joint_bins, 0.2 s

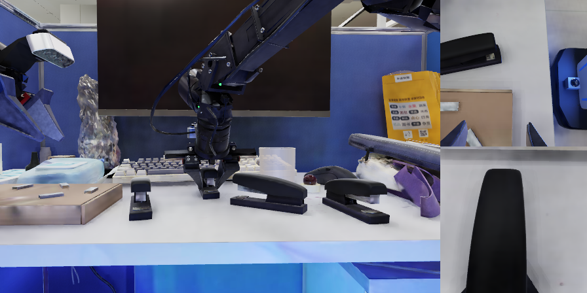R joints 34 150 134 -40 14 20, 539 21 19, 55 9 -83, 18 -98 1, 31. L joints 7 107 85 -70 43 95, 348 226 118, 1 -70 -71, -100 -4 2, 45. Camera -32 -5 117, 100 1 -4, 1 -100 0

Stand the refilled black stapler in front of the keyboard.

128 129 130 126 128 128 119 128 128 128 128 128 128 132
